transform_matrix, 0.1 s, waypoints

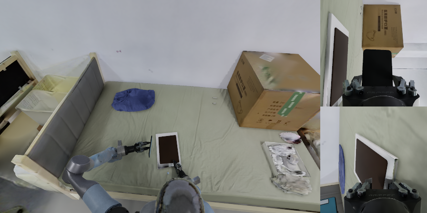R 456 -37 35, 81 39 -45, -40 -19 -90, 30. L 527 160 148, 34 -94 -1, 0 0 100, 71. Camera -59 55 1233, 68 4 -74, 9 -100 2
right matrix: 0.429 -0.404 0.808 0.456 -0.903 -0.187 0.386 -0.037 -0.005 -0.895 -0.445 0.035; gripper: 0.030
left matrix: 0.942 0.004 0.336 0.527 0.336 -0.004 -0.942 0.160 -0.003 1.000 -0.005 0.148; gripper: 0.071

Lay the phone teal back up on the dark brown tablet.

right matrix: 0.428 -0.374 0.823 0.431 -0.904 -0.167 0.394 -0.031 -0.010 -0.912 -0.410 0.089; gripper: 0.070
left matrix: 0.941 0.006 0.339 0.528 0.339 -0.001 -0.941 0.161 -0.006 1.000 -0.003 0.148; gripper: 0.050
